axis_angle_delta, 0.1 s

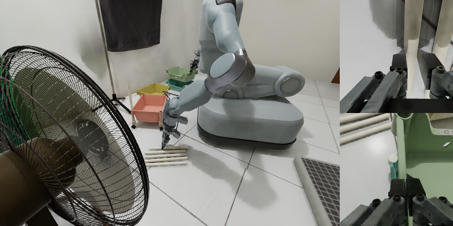R 158 -592 224, 38 31 -87, 82 -54 17, 3. L 247 364 14, 25 6 -97, -24 97 0, 15. Camera 76 1033 657, 16 -85 -50, -98 -19 0

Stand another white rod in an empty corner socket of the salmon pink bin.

right position: -0.6 -1.2 -1.4; rotation: -0.15 -0.02 0.99 3.2; gripper: 0.0
left position: 0.0 0.0 0.0; gripper: 0.4
